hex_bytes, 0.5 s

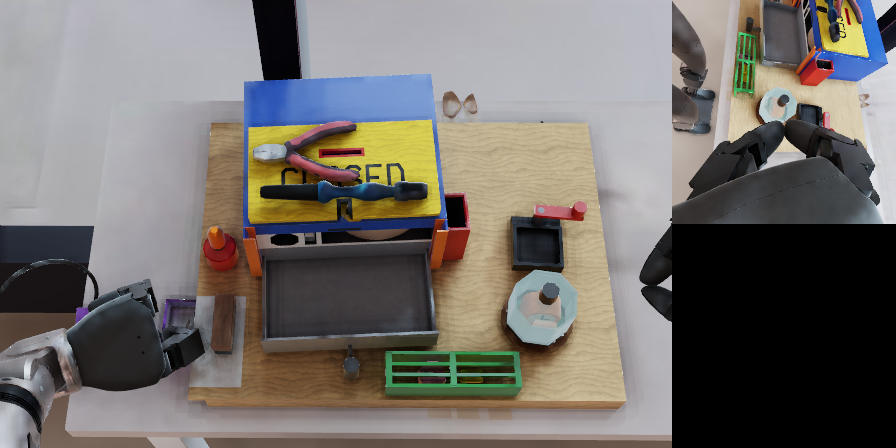R 260 703 290, -62 74 26, 2 -31 95, 0, tips -10 74 122, -9 82 120, -47 34 57. L -191 873 311, 15 90 40, 99 -13 -8, 2, tips 21 73 116, 25 81 121, 51 33 44. Camera 892, -1 89 45, 100 1 0

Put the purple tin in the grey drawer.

800800800800800800FFF8008008008008008008008008008A182C57C81D80E811FFF800800800800800800800800800
